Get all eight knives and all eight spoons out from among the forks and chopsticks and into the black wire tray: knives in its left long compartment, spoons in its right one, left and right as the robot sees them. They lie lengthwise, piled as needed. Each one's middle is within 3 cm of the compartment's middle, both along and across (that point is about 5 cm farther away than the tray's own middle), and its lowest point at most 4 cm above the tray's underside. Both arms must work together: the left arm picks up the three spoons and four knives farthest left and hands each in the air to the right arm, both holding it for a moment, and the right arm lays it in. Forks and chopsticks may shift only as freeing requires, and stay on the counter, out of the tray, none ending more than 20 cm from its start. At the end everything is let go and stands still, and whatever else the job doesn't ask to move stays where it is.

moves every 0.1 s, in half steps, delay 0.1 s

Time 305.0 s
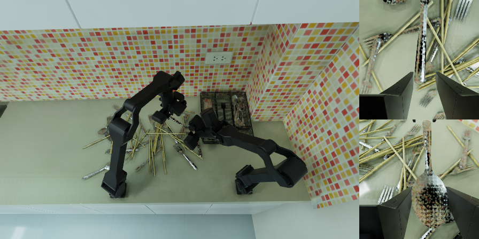C558 R505709366442568544561501579037 L478703383502600495446497416028

R604496529494546499490 L390504519500438498500
R623496532492554499490 L374520520500428498500
R627496533492556499490 L372520520502428498500
R629498533492556499490 L371520518502428498508
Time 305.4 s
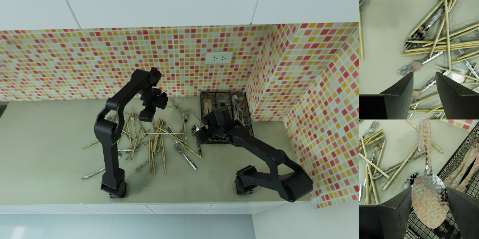C558 R526708372459571557583503556037 L456703387504600497485498401028

R629500533492556499490 L371520518500428498508
R629502533494556499490 L371520518500426498500
R630502535496558499490 L371522518500426498500
R623508534496554501490 L373522518502426498500
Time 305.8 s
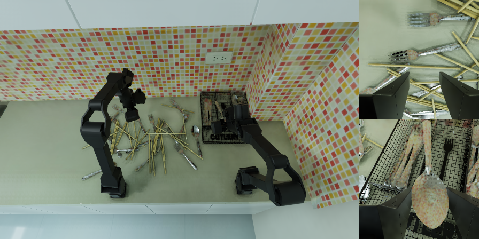C558 R552709378484575565598504520037 L430707390505600500536498407036

R618508535496550501490 L371520518501426496500
R583518536498534500490 L375520517501430496500
R553526538498522500490 L383520516499434496500
R525536526498510500490 L417514512500454498500
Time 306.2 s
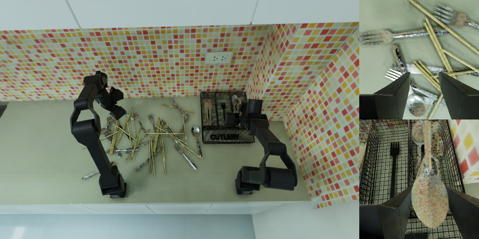C558 R572712385504576564599504490037 L405711394506600503576498435036

R509536519 L445508509500470498500
R500528510 L476504504500488500500
R499520506 L492500501
R500508502502500500514
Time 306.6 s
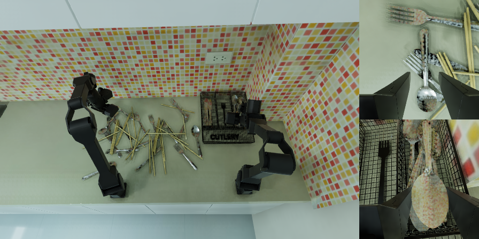C558 R574718388505577564599504487037 L396713395506600504587497451036

R500502500500500500509
R500500500500500500509
hold
hold
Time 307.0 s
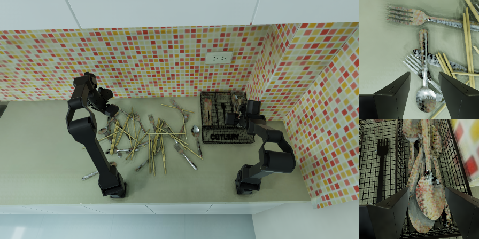C558 R574719388505577564599504487045 L396713395506600504587497451036

hold
hold
R497490492
R496478487
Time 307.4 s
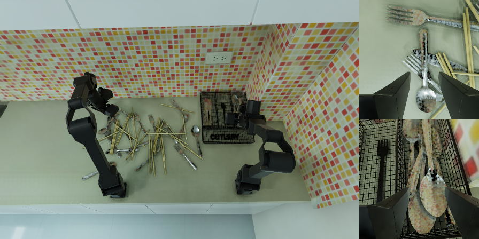C558 R574719389505576564599504487045 L396713395506600504587497451036

R483464458498498500500
R473454436
R443466418492492499500
R422478414486488500500
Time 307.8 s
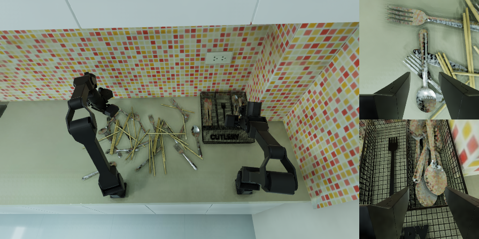C558 R571712381505577564599504488045 L396713395506600504587497451036

R406488413482486503500
R400492416480484503500
R397498420478484502491
R397502420477484498491
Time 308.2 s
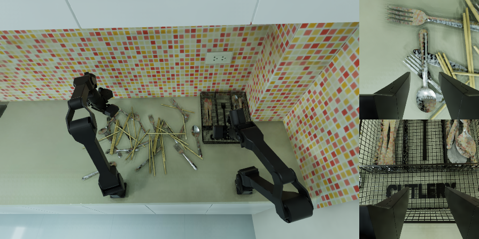C558 R551709362498585553600503499042 L396713395506600504587497451036

R397508420477486496500
R399514420477488494500
R404516425479488494500
R409516428479490494500
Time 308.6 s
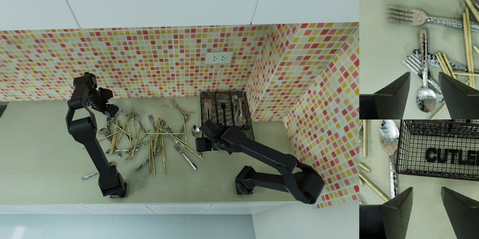C558 R533710348496591540600501507035 L396713395506600504587497451036

R432512449485492496500
R456506467491496497500
R481502485
R493500495
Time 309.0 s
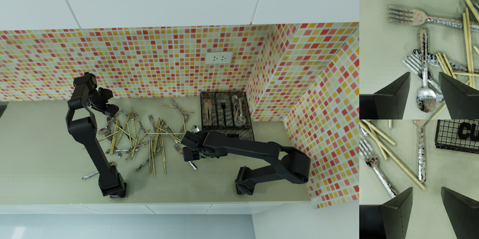C558 R519713337498595530599498513035 L396713395506600504587497451036

R498500500
hold
hold
hold
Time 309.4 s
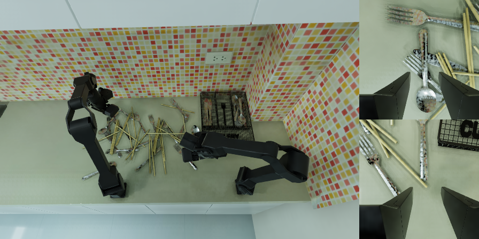C558 R518713336499595530599497513035 L396713395506600504587497451036

hold
R498506511500500502494
R498512523500498502494
R496528537500498502493
R494538548500496502500
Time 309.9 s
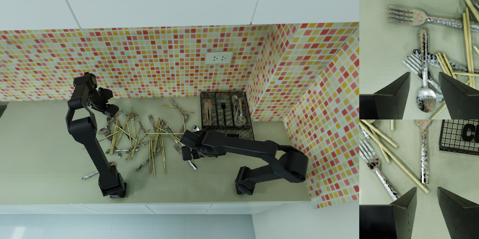C558 R518715339497595530599499513027 L396713395506600504587497451036

R495542539
R496542523
R499538508
R500532502
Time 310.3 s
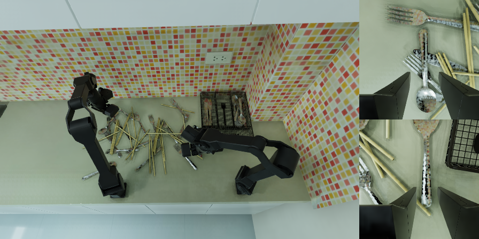C558 R517723346496595530599499515026 L396713395506600504587497451036

R500522500 L506506509498498502494
R502516498 L511516516496496503494
R503506491 L519530529495494505494
R503504483 L525542540493492505500
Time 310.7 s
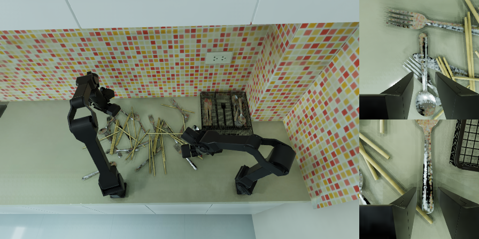C558 R517727346496595530599499515026 L398715397504600502588497452028

R503500479 L520546531493494505500
R503500479 L511546518494496503500
R503504491 L503540506
R503510504 L500534502
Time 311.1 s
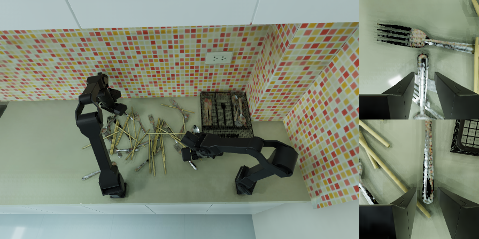C558 R517727343496595530599499515026 L401723402502600498589498455025

R501506506 L500522500
L500514500
R500500500500500500500 L500500500
R500500500 L500500500
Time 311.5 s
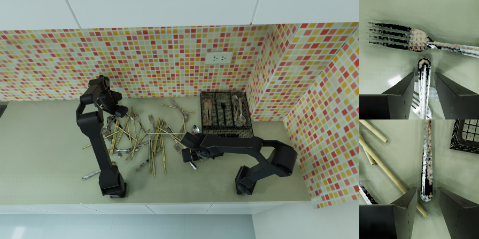C558 R518727342498596529599497516025 L401728402501600498589498455025

hold
hold
hold
R500492500
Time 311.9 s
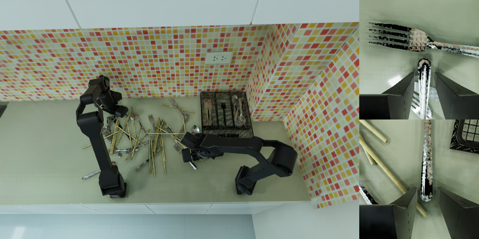C558 R518727342498596529599497516025 L401728402501600498589498455025

R500484500
R500486500
R500494500
hold
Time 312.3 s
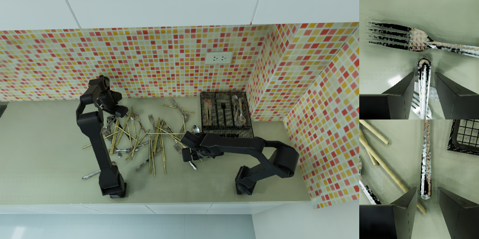C558 R518726342498596529599497516025 L401728402501600498589498455025

hold
R498504502 L500502500
R497508507
R497512507502500502500
R499512506503502504500
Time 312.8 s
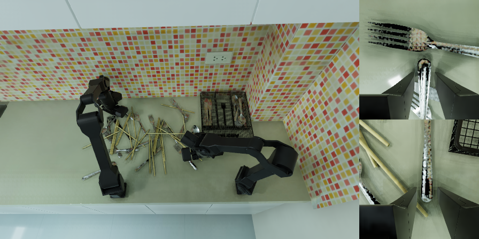C558 R518726343497595530599498515025 L401728402501600498589498455025

R500508502
hold
R502502500498500498494 L500502500502500500494
R500502500500500500494 L500502500502500500494
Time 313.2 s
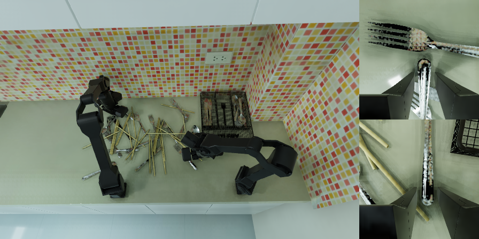C558 R517727343496595531599499515025 L401728402501600498589498455025

R502502502500500500487 L500500500500500500487
R502500500500500498490 L502500502500500500491
R500500500500500500491 L500500500500500500494
R502502498500500500493 L500500500500500500492
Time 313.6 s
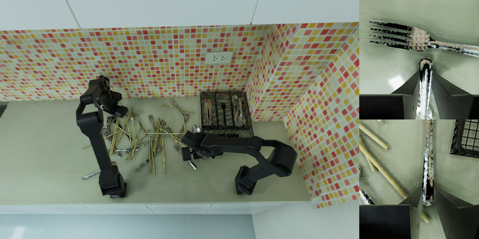C558 R517727343496595531599499515012 L401728402501600498589499455012

R502502498500500500495 L500502500500500500495
R500500500498500500495 L500500500500500500495
hold
hold
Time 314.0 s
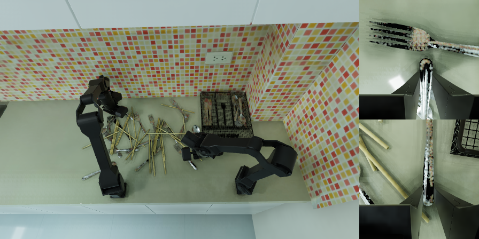C558 R517727343496595531599499515012 L401728402501600498589499455011

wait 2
R500496500
R500490500
R494468503500500498490
R491450506
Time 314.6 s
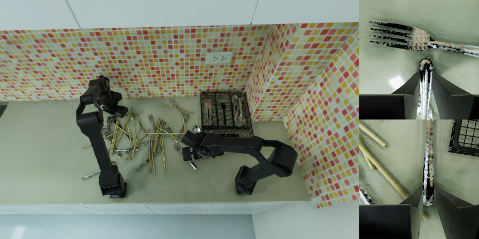C558 R518726343497596529599498515012 L401728402501600498589499455011

R496430511
R507424515500500498490
R538430534
R567442547
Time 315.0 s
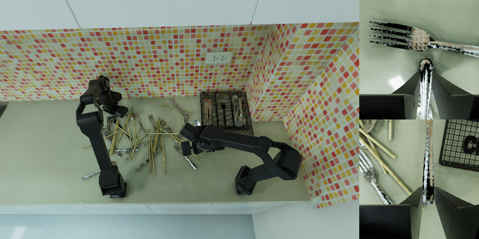C558 R518715344499596529599497515012 L401728402501600498589499455011

R589454560502502500490
R599458566
R605464569502502498490
R605470569
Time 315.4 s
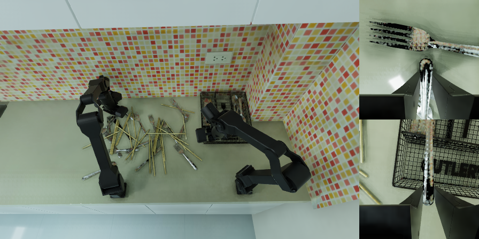C558 R537705357500596528599496513012 L401728402501600498589499455011

R606482571500502498490
R608494571
R608502571
R606504571502500498490
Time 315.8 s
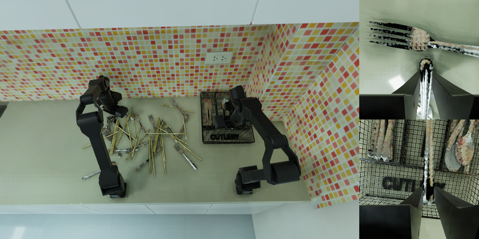C558 R558703371501597526599496512012 L401728402501600498589499455011

R585516560
R565530548
R534546531 L500494500
R514554520 L500488500
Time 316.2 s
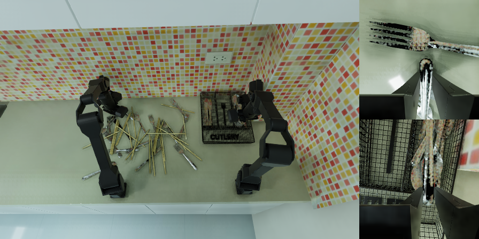C558 R573709381501597526599496512012 L401728402501600498589499455011

R502552510 L497466496498500500490
R502544510 L493446493496500501490
R501528508 L502434486498494500490
R501516506 L514434477500486500490
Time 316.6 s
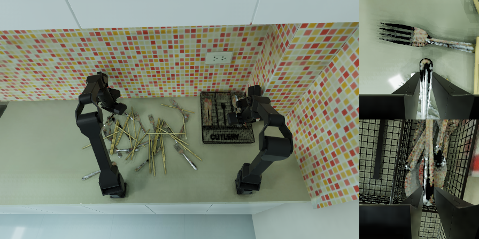C558 R574719383501597526599496512012 L401721402501600497590497456011

R503506504500502500514 L557452476502468502490
R502500502500502500511 L593470474502454502490
R498486498502500500510 L619482470500444502490
R497474496502500500495 L623484471502440502490
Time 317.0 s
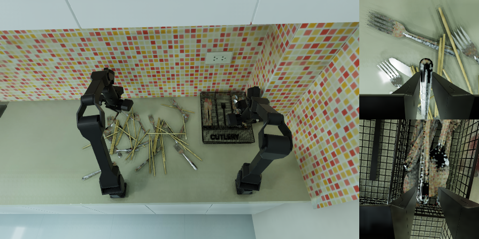C558 R574720383501597525599496512022 L414712397500600497598499478011

R479456481504496501500 L625486470502438502490
R462442468509490503500 L629486470502440502490
R428450460515478507500 L627488472504440501490
R404462460522468512500 L627490472504440501490
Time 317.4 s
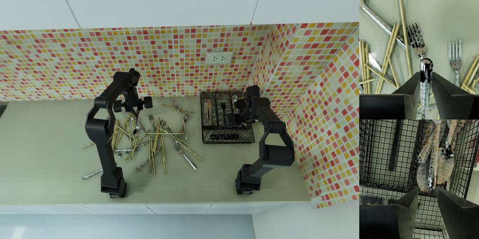C558 R570713379499596527599497515023 L436709392498600498599502515011

R384472461527462516500 L627492472504438501490
R380472466529458517500 L627492470504438501490
R380474466529458517533 L621494473506442501490
R380476464527458518533 L615494474506444501490
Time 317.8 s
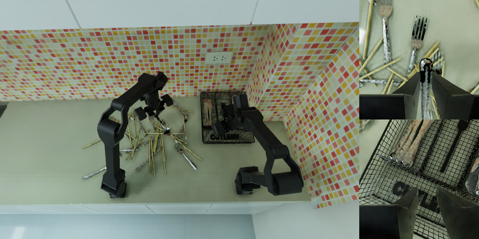C558 R549707371481590540592502539023 L462707387495600499584505554011

R380476464527456518521 L584494482504460499490
R380474464530456519500 L555496489502476500490
R387480471527460518500 L522498496500490500490
R392486476523464516500 L506498499
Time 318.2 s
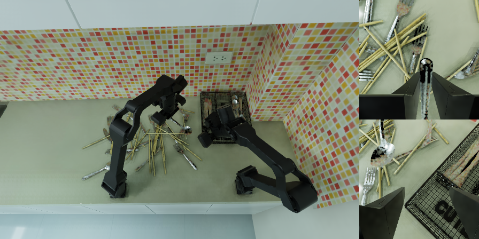C558 R522703362454576547573502568056 L480707383493600501564504576011

R423494489514478510500
R449502499509490505500
R478500504
R492496503
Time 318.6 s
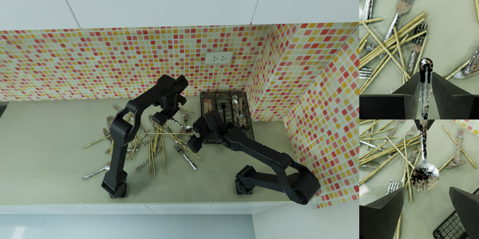C558 R508703360444569546563499578056 L481707383493600500563504577011

R500496502
R500496502
R499494504
R499494504
R498496502
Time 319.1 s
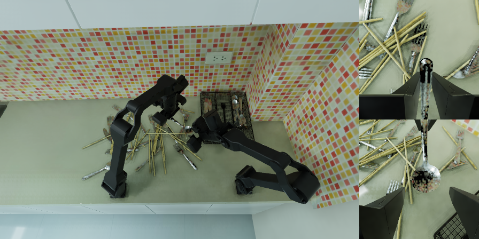C558 R508703360444569546563499578056 L481707383493600500563504577011

hold
hold
R493502505
R488502510500498500500
R479510518
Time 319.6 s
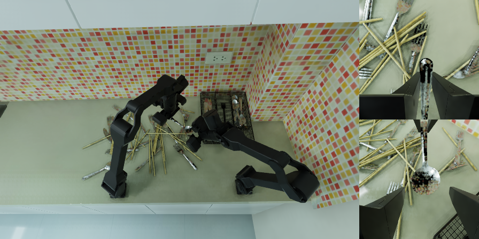C558 R507703361443568546563499578056 L481707383493600500563504577011

R473514523500496500500
R479516518
R486512513
R493506505500500500460
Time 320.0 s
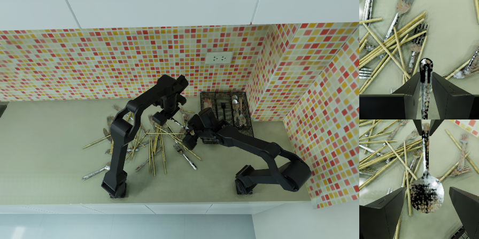C558 R503706365443568545561500579056 L481707383493600500563504577011

R496502503500500500460
R500500500500500500460
R500500500500500500463
R500500500500500500463
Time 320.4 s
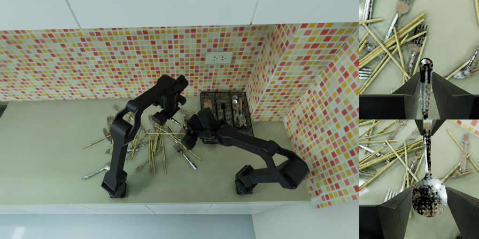C558 R502706365442568545561500579037 L480707383493600500563504577011

R500500500500500500463
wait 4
L502502500500500500518
L500502500500500500518
L500500500500500500516
hold
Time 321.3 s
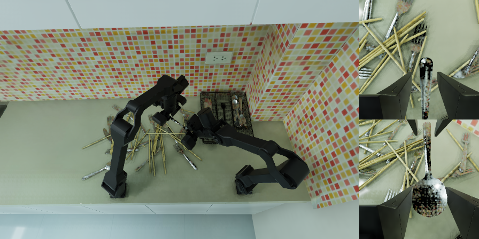C558 R502706365442568545561500579037 L481707383493600500564504577030

hold
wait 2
L496488503
L493478505
R519502505500506500490 L473470497500510500500
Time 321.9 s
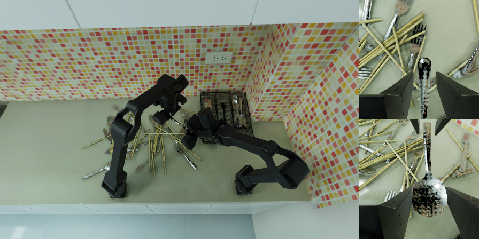C558 R502706365442568545561500579037 L481706383493600501564504577028

R536502510500514500490 L453468484500520500500
R577504521498528498490 L426484460498538498500
R605504531498536498490 L407502441497548496500
R626508535497544496490 L394514429498556498500
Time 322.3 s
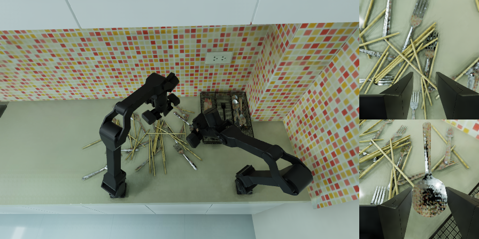C558 R512706368449569552571500570037 L469701378494600501576504564028

R630508535497544496490 L394516427498558498500
R632510536498546498490 L394518425496560499500
R632510536498546498490 L394518425495560497500
R630514535495546497490 L396518425495560497500
